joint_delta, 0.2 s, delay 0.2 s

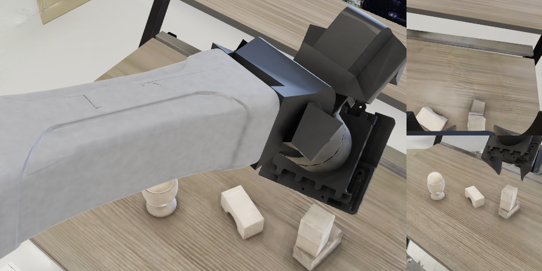R joints -10 79 60 -35 -8 -18, 327 -46 125, 61 4 -79, 16 -98 7, 54. Camera -12 -177 593, 50 45 -74, 66 -75 0

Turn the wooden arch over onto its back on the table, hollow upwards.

R588597620342522370499
